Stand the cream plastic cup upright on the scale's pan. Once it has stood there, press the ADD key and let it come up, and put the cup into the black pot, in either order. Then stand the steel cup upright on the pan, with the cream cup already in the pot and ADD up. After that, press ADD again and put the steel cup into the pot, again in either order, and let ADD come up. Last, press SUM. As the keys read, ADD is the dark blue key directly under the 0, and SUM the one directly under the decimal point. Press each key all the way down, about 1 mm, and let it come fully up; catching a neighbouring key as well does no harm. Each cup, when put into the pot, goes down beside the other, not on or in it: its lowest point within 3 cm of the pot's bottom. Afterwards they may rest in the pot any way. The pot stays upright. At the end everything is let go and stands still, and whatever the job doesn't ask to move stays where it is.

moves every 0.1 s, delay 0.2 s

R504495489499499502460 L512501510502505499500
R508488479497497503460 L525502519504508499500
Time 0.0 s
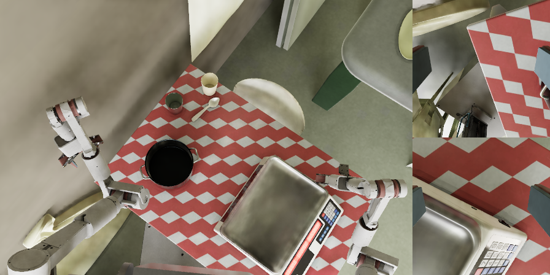C574 R602820305502597526599501489078e618816241 L398807318498599489581508559079e426799288

R512493473497496504460 L535502526506513499500
R514499470497496505460 L540503530507516498500
R514504467495496506466 L539503529507516498500
R514505468495495506480 L537503527507516498500e502503496
R514506467495495506500e517500470 L536503526507517498500e493507498
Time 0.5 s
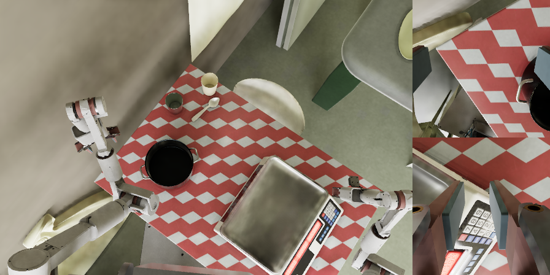C574 R607818292494598520600507496012e622815236 L412808331499600501591500541079e434797285

R514506467495496506500e518499468 L531503526507517499500
R515508467495496505500 L531503525508516498500
R514510468495495505500 L531503524508516498500
R512515469495496505500 L531503524507516498500e483507503
R511519471496497505500 L531502524507516498500e476507506
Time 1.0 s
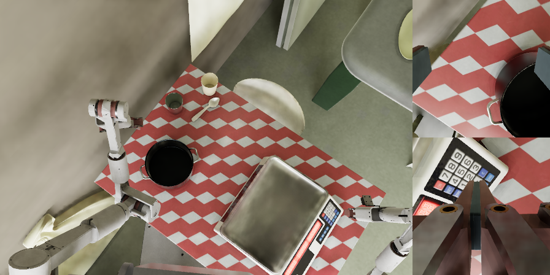C574 R615822275483598511598517504000e629816220 L430809346506599516599493509079e434799283

R506526480497498504500 L526503524508516500500
R502532488 L527503524508516499500
R498530494e495501467 L529503524507516499500e479503507
R496525498e496500476 L530503525507516499500e472502511
R497513499 L527504525508516499500
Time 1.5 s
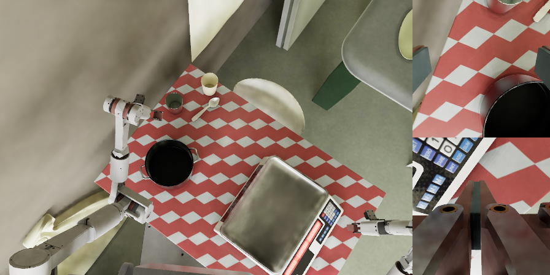C574 R619835265477597505597522507000e629817201 L448811360517595526596489475079e428801285

R498503499 L529503526508516499500
L531503527508516499500e480495512
L532503527508516499500e476493515
L530506529508516499500
L534506531507516499500
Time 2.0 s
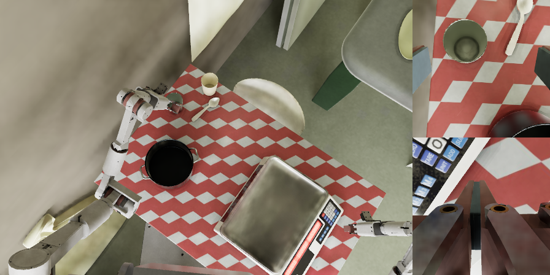C574 R619839264477597505597522507000e629817195 L466812374531589533583493444079e418800290

L537508533507515499500
Re505497496 L539510535507514499500e496481519
Re506496496 L537518533503507500500e502478519
L534523532
L524526521
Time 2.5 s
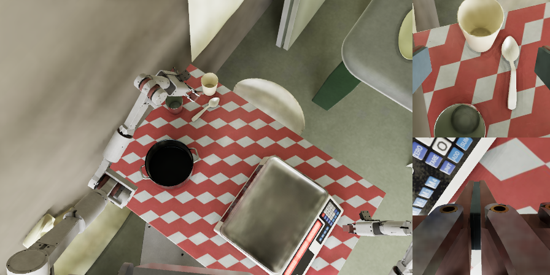C574 R618839265477597505597523507000e629817195 L487817391543583535563499423079e415794297

L514527510
L505517503e496498503
L500505500e493498503
L497501501
hold
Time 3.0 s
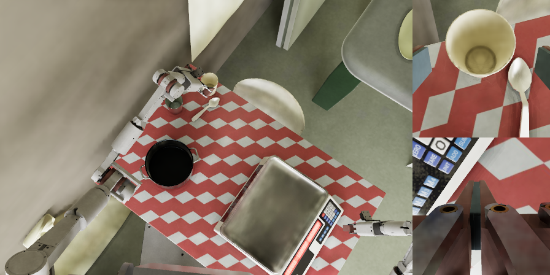C574 R618839264477597505597523507000e630816195 L496829399543584534563499422079e418789300

hold
hold
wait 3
L507508505
L515517511
L514520510
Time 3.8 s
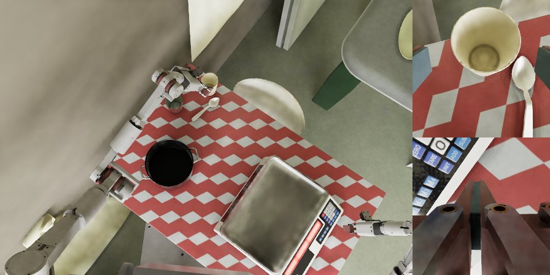C574 R618839264477597505597523507000e630816195 L496829400542584535563500423079e417788301

L511518507e501489507
L506511504e497493506
L500503502
hold
hold
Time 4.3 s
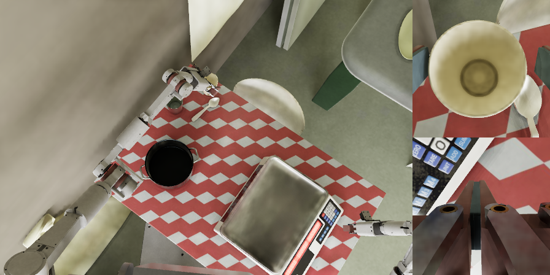C574 R618839264477597505597523507000e630816195 L502836403543584534563500422079e420784303

hold
L499500500500500501460
L500500500500500500460
L500500500500500500460
L500500500500500500460
L500499500500500500460
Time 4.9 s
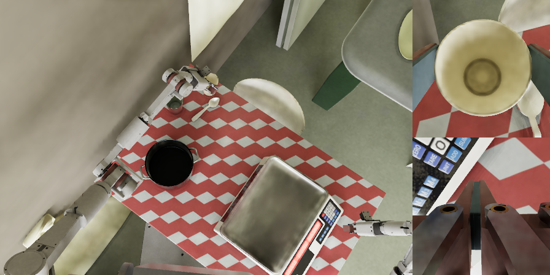C574 R618839264477597505597523507000e630816195 L502836404542584534563500422065e420784303

L500500500500500500460
L502485495
L504470491
L511467477500503500490
L517471464500506500490
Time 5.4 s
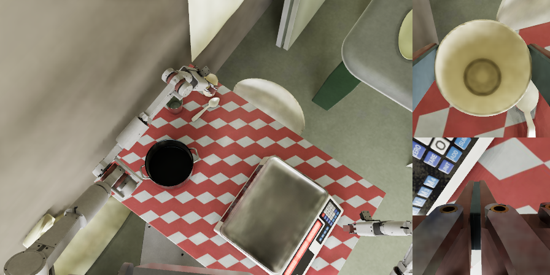C574 R618839264477597505597523507000e630816195 L502833402542584534563500422065e420784303

L520478456500509500490e489507498
L522482454501511500490e488506500
L520485454501513500490
L521487453500513500490
L521488452500514500490
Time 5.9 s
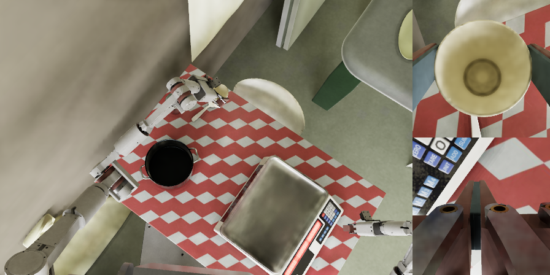C574 R618839264477597505597523507000e630816195 L512819382547584528551500414065e418786303

L522487451500515499490
L521487452500514500490e497497503
L522487452500514500490e498494505
L521486454501515500490
L520487453500515500490
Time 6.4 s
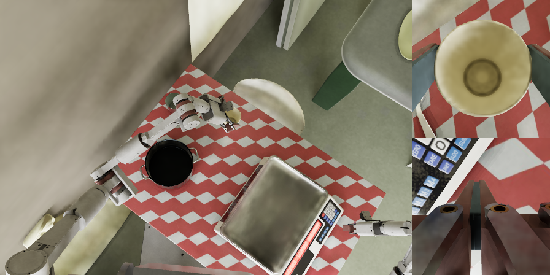C574 R618839264477597505597523507000e630816195 L523813355552584514527499404065e418788301

L520487452500515500490
L522486452500515500490
L522487452500514500490e511491503
L521487452500514499490e511490504
L521486453500513500490
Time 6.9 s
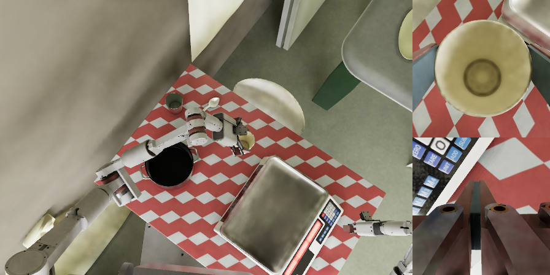C574 R618839264477597505597523507000e630816195 L533806331554584500500499400065e423786301

L522486452500512500490
L522487451500512500490
L521490451500511500490
L521500453500506499490
L520509454
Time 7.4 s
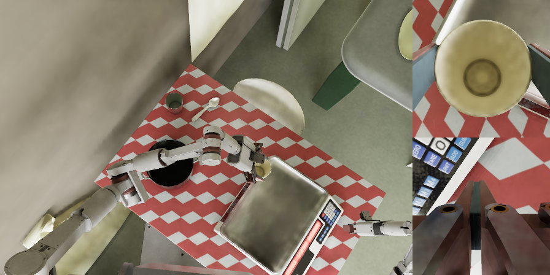C574 R618839264477597505597523507000e630816195 L544800306552584487477499403065e432783301

L512520471
L505526487
L501517496
L500506498
hold
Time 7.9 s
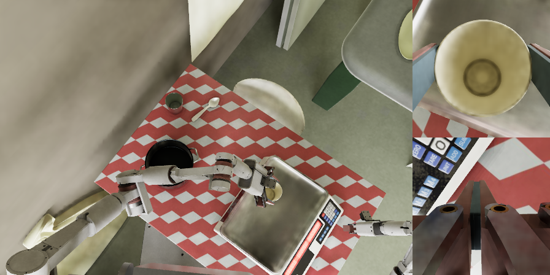C574 R618839264477597505597523507000e630816195 L552806290553584485474499404065e437787295

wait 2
R494505506 L500505500
R488509512 L500511501
R489507510 L499510500
R493505507 L499507500
R497502504 L500503500500501500514
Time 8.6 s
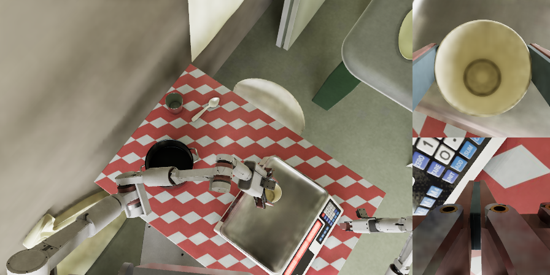C574 R615842267477597504597523507000e629817196 L552809289553583485473499404065e436788294

L500501500500500500514e503502496
L500500500500500501512e503502496
hold
hold
hold
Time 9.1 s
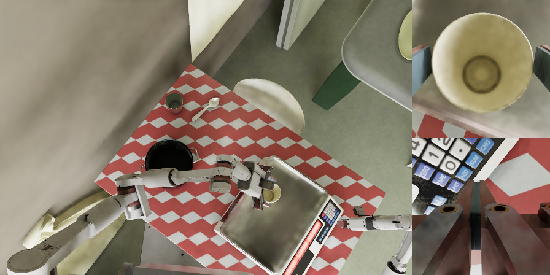C574 R614842268477597505597523507000e628818197 L551811290552584485473499404077e436790293

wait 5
R496505502
R493509505
R494507504
R497505502
R499503501
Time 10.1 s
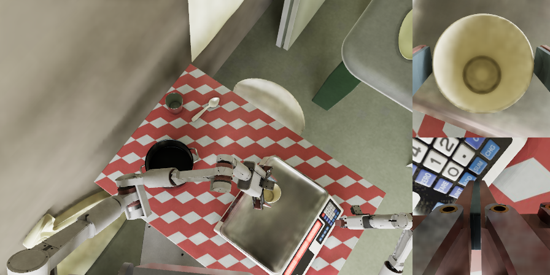C574 R613844270477597505597523507000e627818197 L551811290552584485473499404077e436790293

R499501500
hold
hold
R505492497 L500500500500500500460
R509485493 L500500500500500499460
R510486494 L494486502500500500460
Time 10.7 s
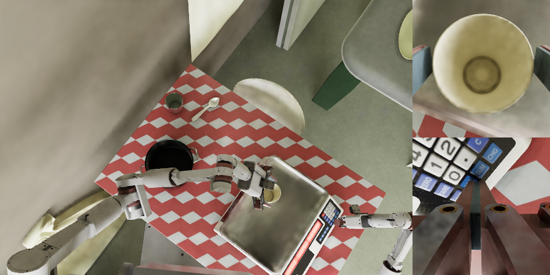C574 R612845270476597504597523507000e626818197 L551811290552584485473499404072e436790294

R508488495 L487472504500500500460
R504493497 L471474511501500499460
R502498500 L455484517501500499460
L448495520
L448500519
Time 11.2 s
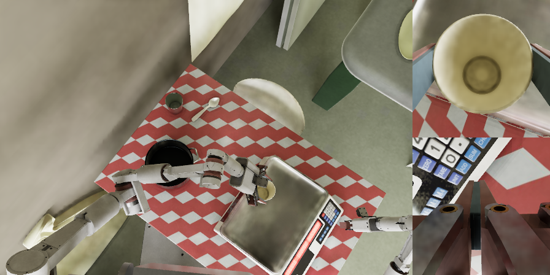C574 R615840267476597504597523507000e629817198 L543802292552584484472500404065e432788296

Re506497497 L447503519
Re506496497 L447504520e461515497
L447505520e462515494
L448505518
L447505519
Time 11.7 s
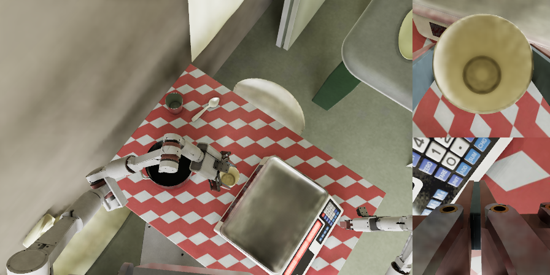C574 R616839268477597505597523507000e630816198 L515802302552584485472500404065e410793298

L447505519
L447505519
L447504519
L447505520e463506488
L447505520e465506486
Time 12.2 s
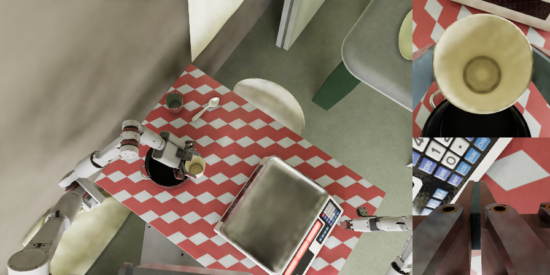C574 R615839268477597505597523507000e631816198 L487805311553584485472500404065e388797296

Re506497497 L448506518
Re506496497 L448508518
L462514514
L477519509
L490512503
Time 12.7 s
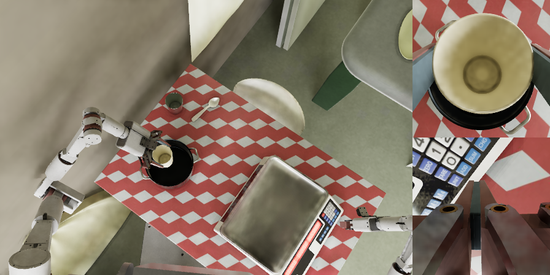C574 R615839268477597505597523507000e632815197 L460808321553584486472501404065e371798290

L497504501
hold
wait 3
L496511504
L492523507
L494532504
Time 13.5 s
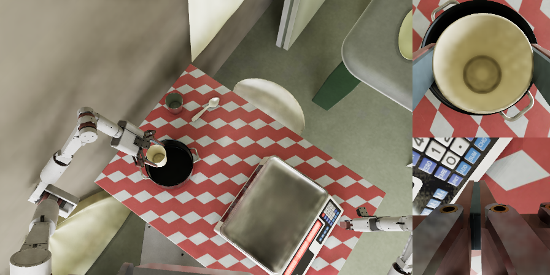C574 R615839268477597505597523507000e632815197 L457813322553584485472500404065e366800286

L498536500
L500536498
L500535499
L500527499e503513485
L500519498e504510488
